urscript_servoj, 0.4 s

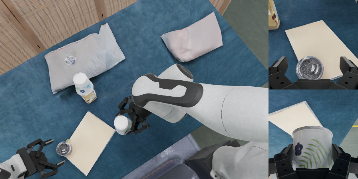R joints 10 -5 18 -154 84 139 1, 353 40 161, 1 72 -70, -100 1 0, 60. L joints 58 20 -28 -135 -39 117 104, 411 312 101, 0 -79 -61, -100 0 -1, 85. Camera 193 91 1124, 25 -16 -95, -54 -84 0
servoj([0.1739, -0.0908, 0.3077, -2.6804, 1.4734, 2.4291, 0.0133]) # right
rq_move(76) # right
servoj([1.0209, 0.3559, -0.4934, -2.3552, -0.6894, 2.0416, 1.8221]) # left
rq_move(1) # left

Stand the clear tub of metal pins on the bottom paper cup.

servoj([0.9840, 0.3654, -0.4475, -2.3063, -0.5933, 2.0999, 1.7676]) # left
rq_move(0) # left
